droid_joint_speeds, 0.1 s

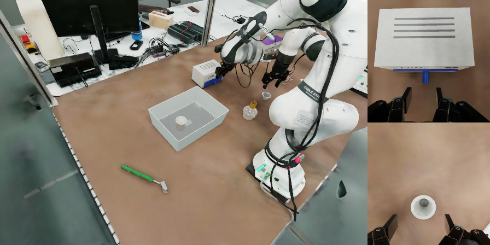R joints 75 46 -13 -81 13 125 82, 298 136 91, 1 -1 -100, -39 -92 0, 78. L joints -46 15 22 -140 6 171 -26, 530 322 105, 33 -3 -94, -7 -100 1, 44. Camera -57 1133 788, 48 -45 -76, -62 -78 7

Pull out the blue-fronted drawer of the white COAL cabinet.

[0.00, 0.00, 0.00, 0.00, 0.00, 0.00, 0.00, 0.13, 0.20, 0.31, -0.20, 0.14, -0.15, 0.18, 0.12, 0.50]
